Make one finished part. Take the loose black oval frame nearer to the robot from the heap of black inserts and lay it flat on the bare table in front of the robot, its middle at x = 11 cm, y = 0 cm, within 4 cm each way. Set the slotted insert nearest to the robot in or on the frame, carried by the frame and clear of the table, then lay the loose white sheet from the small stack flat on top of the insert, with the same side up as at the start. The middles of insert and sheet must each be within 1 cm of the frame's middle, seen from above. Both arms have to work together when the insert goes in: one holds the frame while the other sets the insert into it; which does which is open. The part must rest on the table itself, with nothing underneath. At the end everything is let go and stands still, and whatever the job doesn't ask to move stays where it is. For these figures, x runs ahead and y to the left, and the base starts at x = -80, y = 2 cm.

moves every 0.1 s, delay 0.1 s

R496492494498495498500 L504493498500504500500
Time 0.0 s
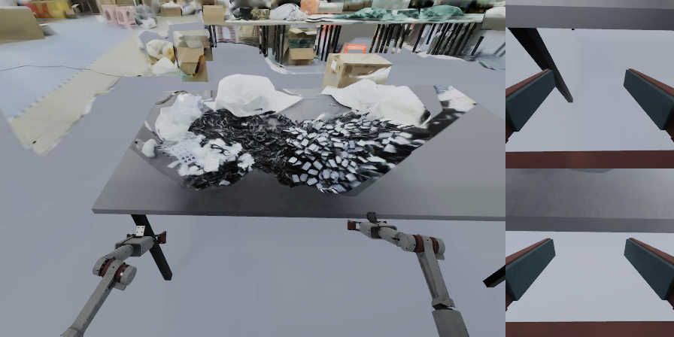C541 R608702398504569572600497497078e608657252 L406707388503566575600498498078e394660240 E500541

R494484489497489495500 L510484499501508499500
R490475483495484493500 L516471498503514499500
R488469477493479491500 L520461497503520499500
R484469477493478490493 L524460497503522499493
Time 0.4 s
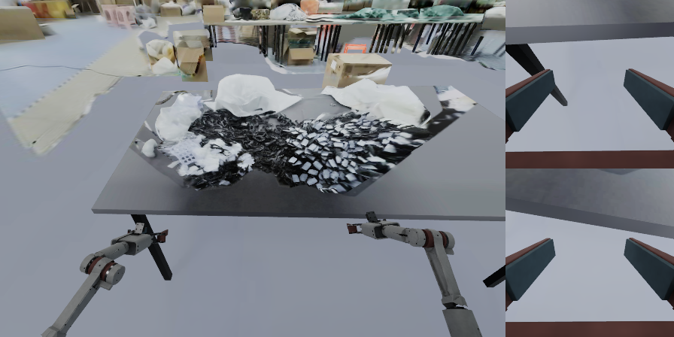C541 R603696391496575566598491517078e614656253 L412699386517565574598495482078e382657241 E500541

R481471478494478490493 L528461498504523499493
R477476478493477491491 L533469498504523499491
R474480480493477491495 L537476498503523498495
R469484482494478491492 L543483499503523498493
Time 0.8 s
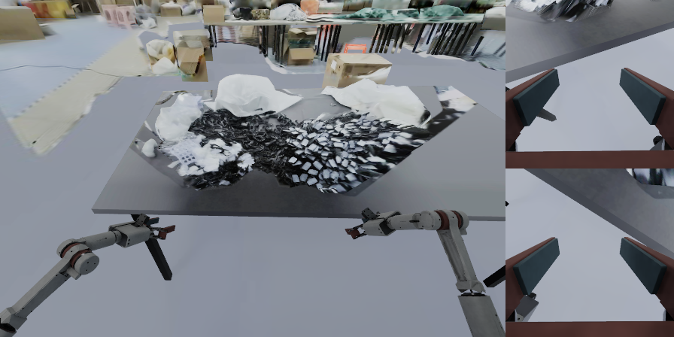C541 R592686380485584553584483551070e623652260 L426684384545561566585493448070e356646251 E500541

R464488482493478491494 L543486504504523499495
R462491482492477491491 L547488503503523498493
R462492483493477491494 L549490502503523498495
R462492484494477491491 L551489504504523498493
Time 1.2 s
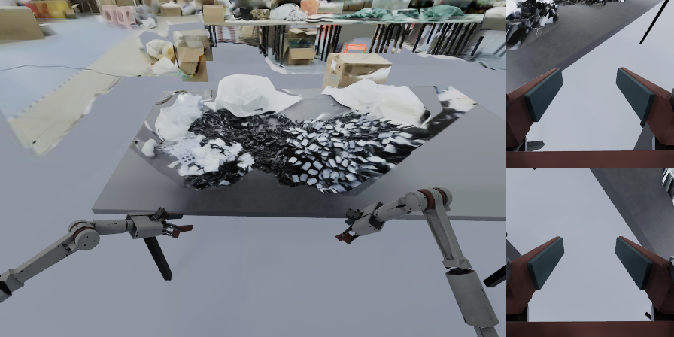C541 R577681372482591536559480578060e622648272 L447680382568557547561493421063e346633269 E500541

R461491484493477491494 L552488504504523498495
R460491484493477491491 L552487505504522497493
R460491484493477491494 L552487505503522497495
R461492483493477491491 L552487504504522497494
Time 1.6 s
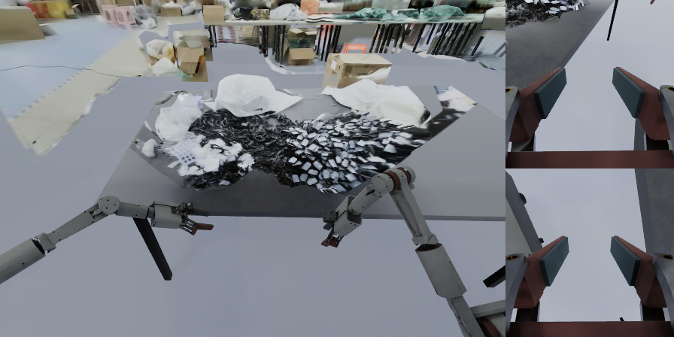C541 R559678363486597519525485596050e614643287 L468677381582553522529495404055e355628289 E500541

R460492483493477492494 L550489505504521497500
R464493485494480493492 L542491504502517498495
R468493487494482493495 L535492504502513498500
R477495491496486495495 L527492503502510498500
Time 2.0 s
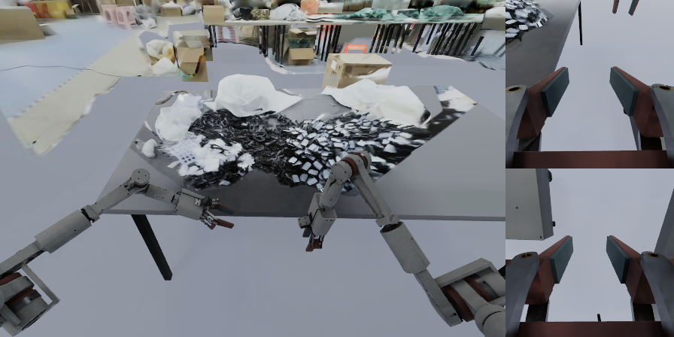C541 R543675356494600504492496600040e603637298 L486674380587550498499497400050e374626304 E500541

R484497495498491497500 L518494504501506499500
R493499497499495498500 L511496504502503500500
L504498503
L502499502
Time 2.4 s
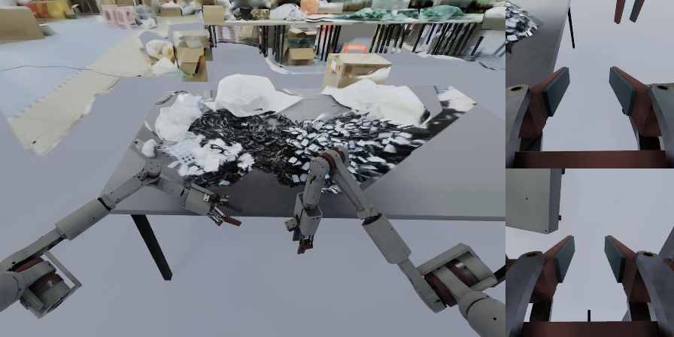C541 R537674353498600500481500598037e596633303 L492673381587549492491498400049e382624310 E500541

L502499502
L503498502
L503499502
L501499502
hold
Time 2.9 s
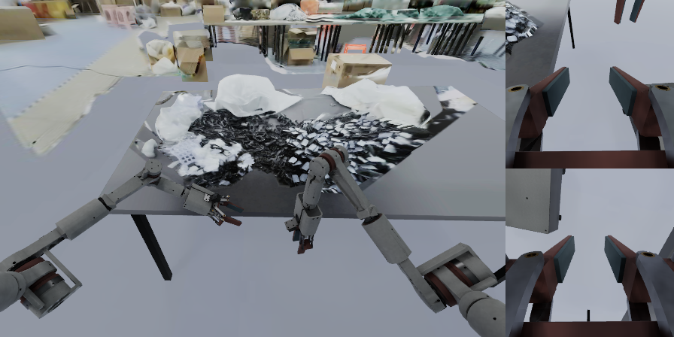C541 R537674353498600500480500598037e596633303 L492673381587549491491499400049e382624310 E500541

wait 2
B505500500
B510500500
B515500500
B518500500
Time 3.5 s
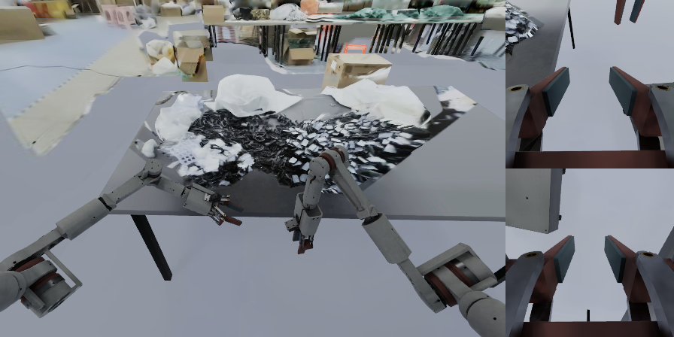C541 R537674353498600500480500598037e596633303 L492672381587549492491499400049e382624310 E500541

B520500500
B520500500
B520500500
B520500500
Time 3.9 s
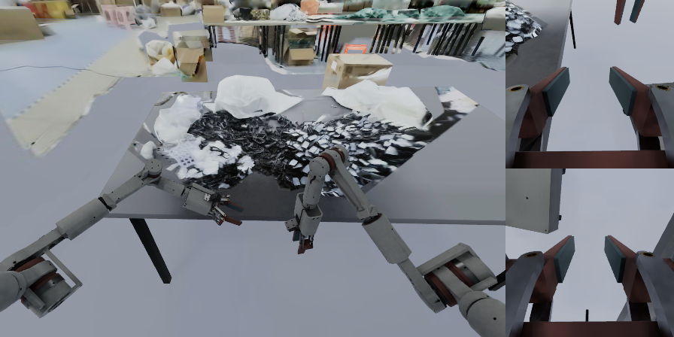C541 R537674353498600500480500598037e596633303 L492672381587549492491499400049e382624310 E500541

B520500500
B520500500
B520500500
B520500500
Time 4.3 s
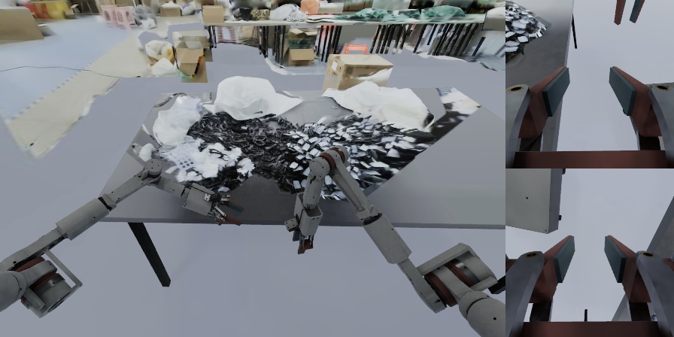C541 R537674353498600500480500598037e596633303 L492672381587549492491499400049e382624310 E500541

B520500500
B520500500
B520500500
B520500500
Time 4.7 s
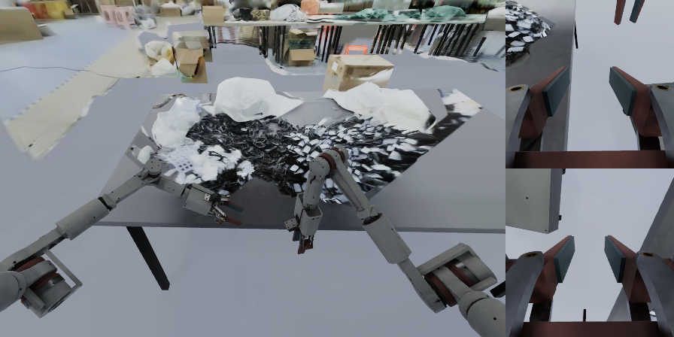C541 R537674353498600500480500598037e596633303 L492672381587549492491499400049e382624310 E500541

B520500500
B520500500
B520500500
B520500500
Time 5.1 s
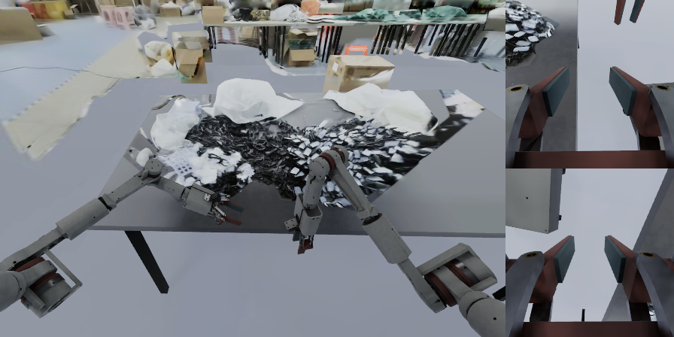C541 R537674353498600500480500598037e596633303 L492672381587549492491499400049e382624310 E500541

B520500500
B520500500
B520500500
B520500500
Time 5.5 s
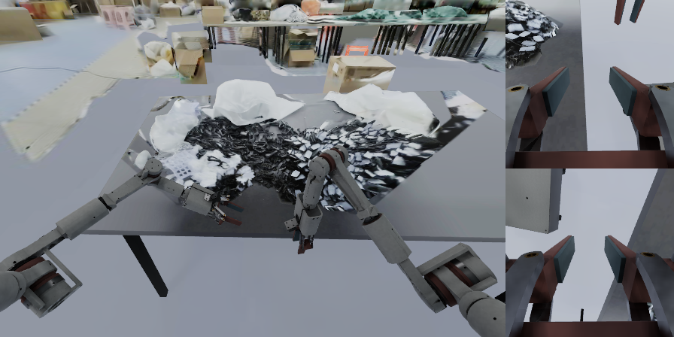C541 R537674353498600500480500598037e596633303 L492672381587549492491499400049e382624310 E500541

B520500500
B520500500
B519500500
B519500500
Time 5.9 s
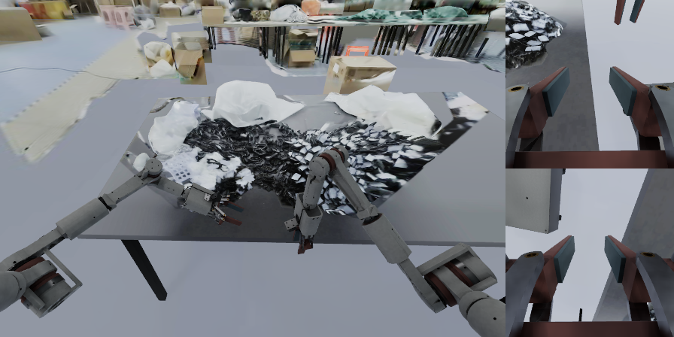C541 R537674353498600500480500598037e596633303 L492672381587549492491499400049e382624310 E500541

B519500500
B520500500
B520500500
B520500500
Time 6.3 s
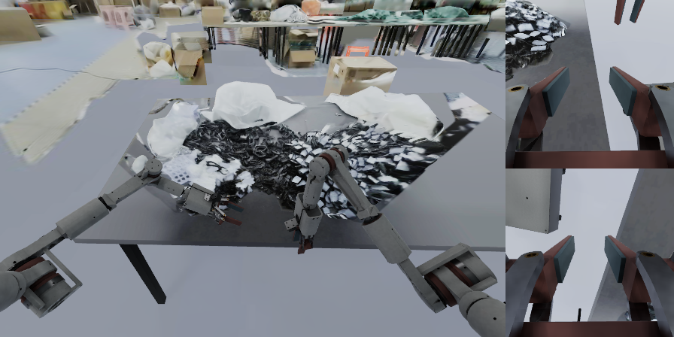C541 R537674353498600500480500598037e596633303 L492672381587549492491499400049e382624310 E500541

B520500500
B520500500
B520500500
B520500500
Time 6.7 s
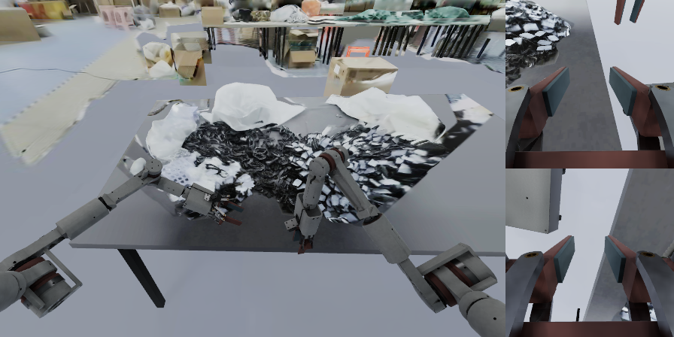C541 R537674353498600500480500598037e596633303 L492672381587549492491499400049e382624310 E500541

B520500500
B520500500
B520500500
B520500500
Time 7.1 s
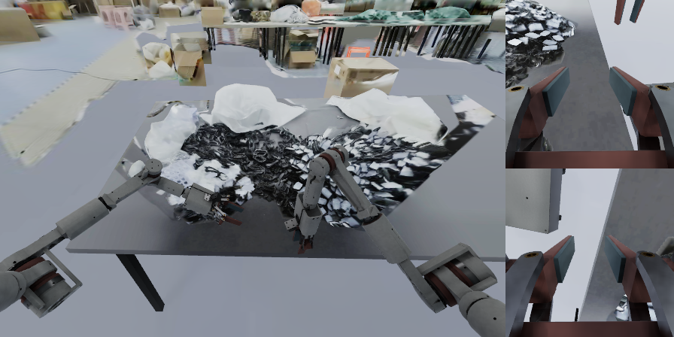C541 R537674353498600500480500598037e596633303 L492672381587549492491499400049e382624310 E500541

B520500500
B520500500
B520500500
B520500500
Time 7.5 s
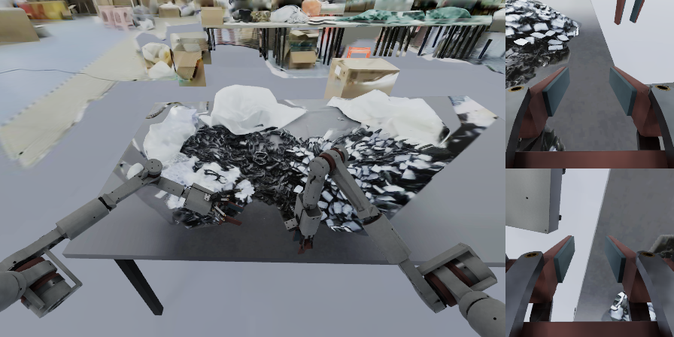C541 R537674353498600500480500598037e596633303 L492672381587549492491499400049e382624310 E500541

B520500500
B520500500
B520500500
B520500500
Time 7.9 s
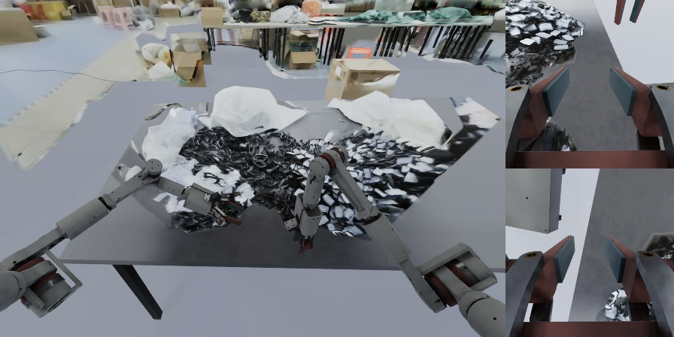C541 R537674353498600500480500598037e596633303 L492672381587549492491499400049e382624310 E500541

B520500500
B520500500
B520500500
B520500500
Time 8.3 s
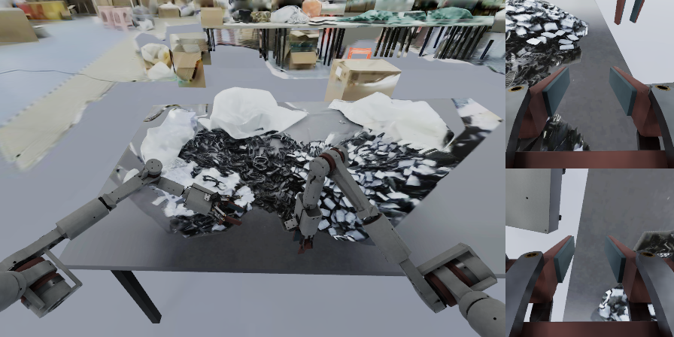C541 R537674353498600500480500598037e596633303 L492672381587549492491499400049e382624310 E500541

B520500500
B520500500
B520500500
B520500500
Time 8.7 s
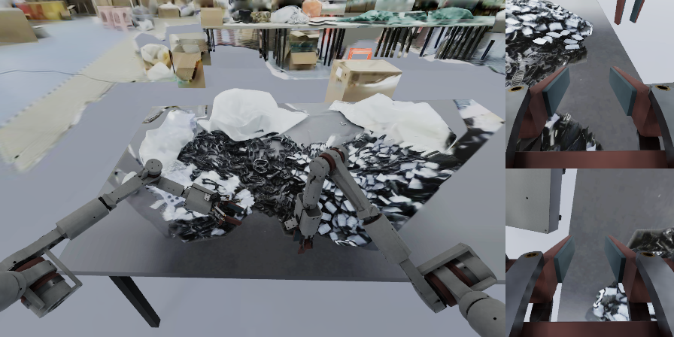C541 R537674353498600500480500598037e596633303 L492672381587549492491499400049e382624310 E500541

B520500499
B520500500
B520500500
B520500500
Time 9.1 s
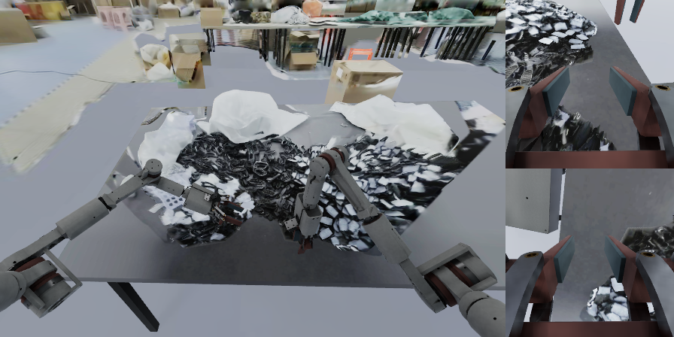C541 R537674353498600500480500598037e596633303 L492672381587549492491499400049e382624310 E500541

B520500500
B520500500
B520500500
B520500500
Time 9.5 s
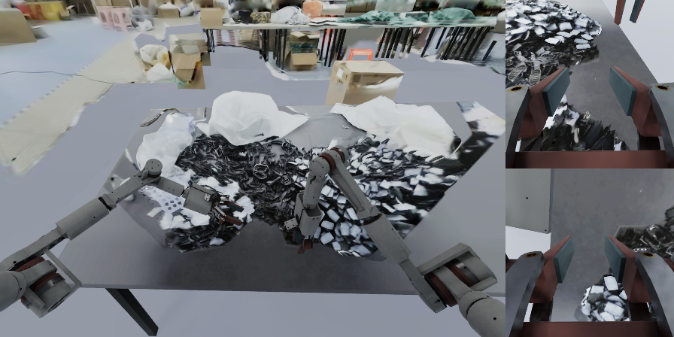C541 R537674353498600500480500598037e596633303 L492672381587549492491499400049e382624310 E500541

B520500500
B520500500
B520500500
B520500500
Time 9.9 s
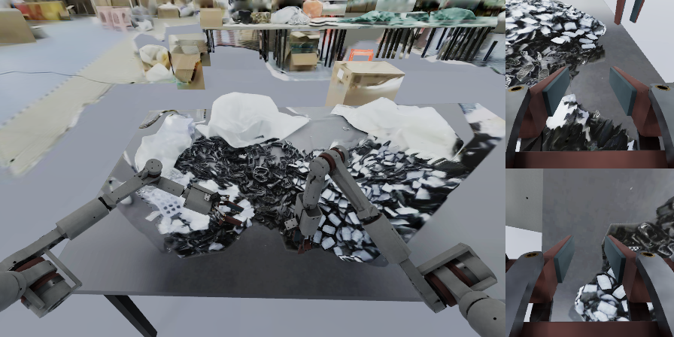C541 R537674353498600500480500598037e596633303 L492672381587549492491499400049e382624310 E500541

B520500500
B520500500
B520500500
B520500500
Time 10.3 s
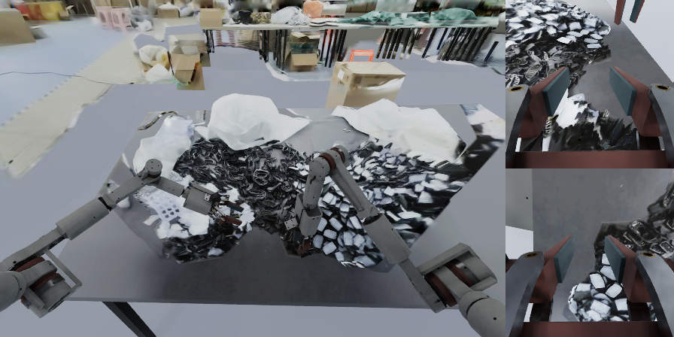C541 R537674353498600500480500598037e596633303 L492672381587549492491499400049e382624310 E500541

B520500500
B520500500
B520500500
B519500500
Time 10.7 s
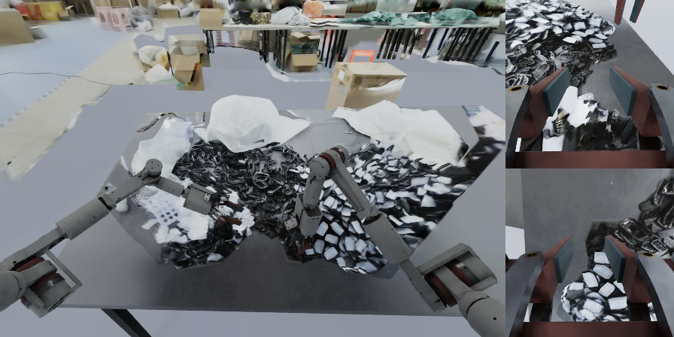C541 R537674353498600500480500598037e596633303 L492672381587549492491499400049e382624310 E500541

B519500500
B520500500
B520500500
B520500500
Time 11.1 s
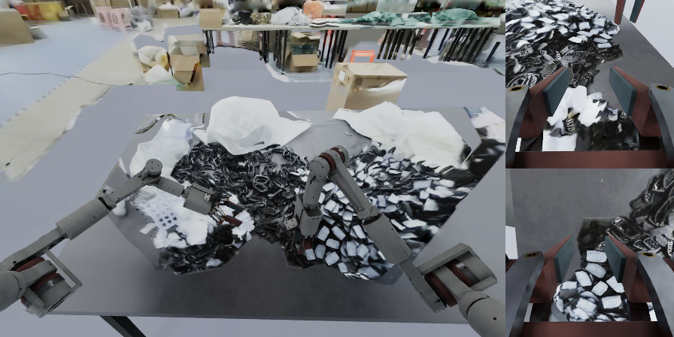C541 R537674353498600500480500598037e596633303 L492672381587549492491499400049e382624310 E500541

B520500500
B520500500
B520500500
B520500500
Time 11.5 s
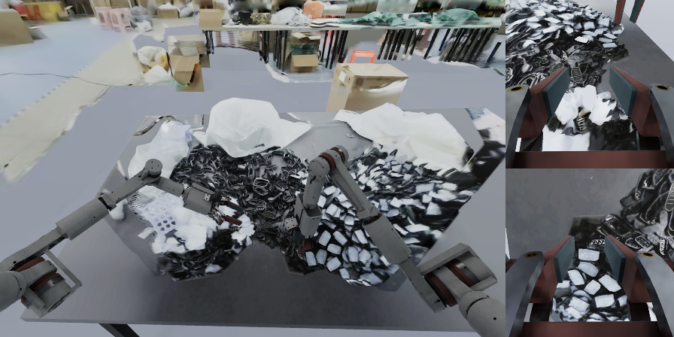C541 R537674353498600500480500598037e596633303 L492672381587549492491499400049e382624310 E500541

B520500500
B520500500
B520500500
B520500500
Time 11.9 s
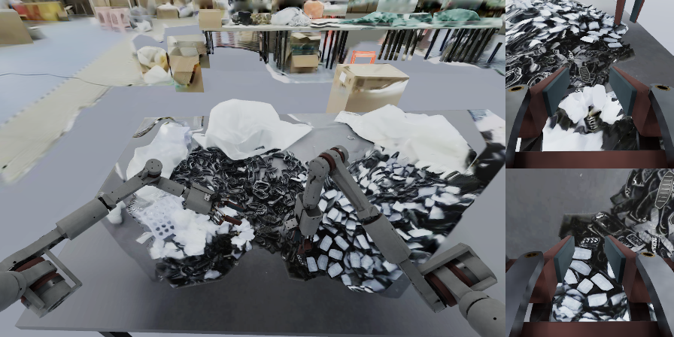C541 R537674353498600500480500598037e596633303 L492672381587549492491499400049e382624310 E500541

B520500500
B520500500
B520500500
B520500500
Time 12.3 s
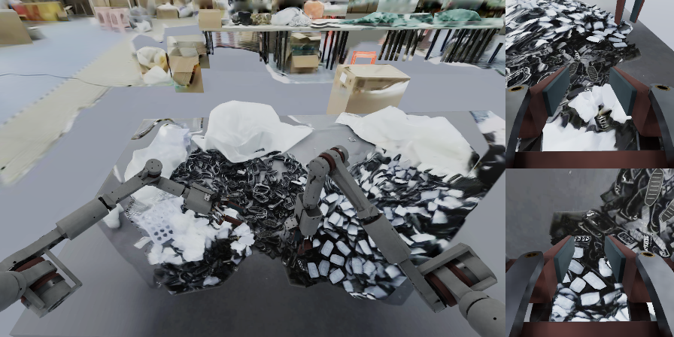C541 R537674353498600500480500598037e596633303 L492672381587549492491499400049e382624310 E500541

B520500500
B520500500
B520500500
B520500500
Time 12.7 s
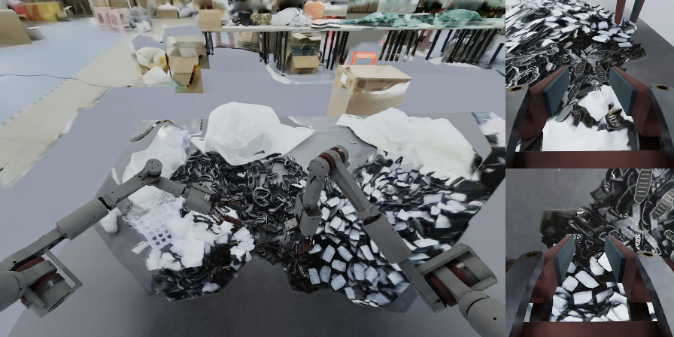C541 R537674353498600500480500598037e596633303 L492672381587549492491499400049e383624310 E500541

B520500500
B520500500
B520500500
B520500500
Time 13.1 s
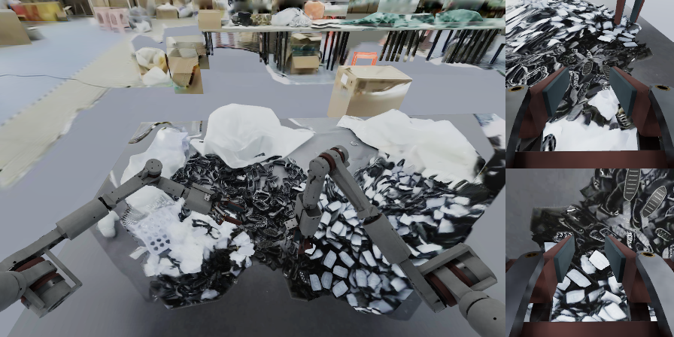C541 R537674353498600500480500598037e596633303 L492672381587549492491499400049e383624310 E500541

B520500500
B520500500
B520500500
B520500500
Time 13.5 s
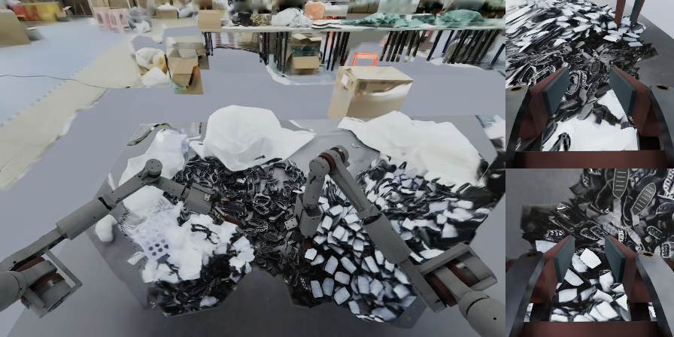C541 R537674353498600500480500598037e596633303 L492672381587549492491499400049e383624310 E500541

B520500500
B520500500
B520500500
B520500500
